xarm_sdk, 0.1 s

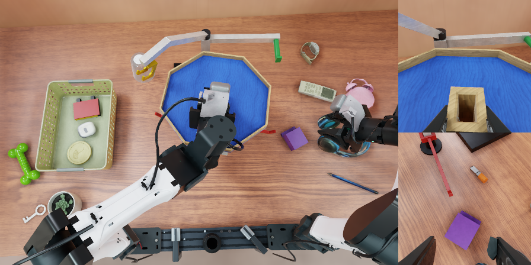R 279 -299 191, 39 59 -71, 83 -55 0, 48. L 340 -10 261, 94 -18 -29, -18 -98 1, 26. Camera 33 31 895, 32 0 -95, -2 -100 -1
right.set_servo_cartesian([278.6, -298.6, 190.6, 179.7, -45.0, 56.8])
right.set_gripper_position(435)
left.set_servo_cartesian([339.8, -10.0, 260.5, 178.6, -73.0, -9.3])
left.set_gripper_position(236)

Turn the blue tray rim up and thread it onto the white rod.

right.set_servo_cartesian([278.5, -298.6, 190.6, 179.7, -45.0, 56.9])
right.set_gripper_position(439)
left.set_servo_cartesian([339.0, -11.9, 248.5, 181.2, -72.4, -12.5])
left.set_gripper_position(0)
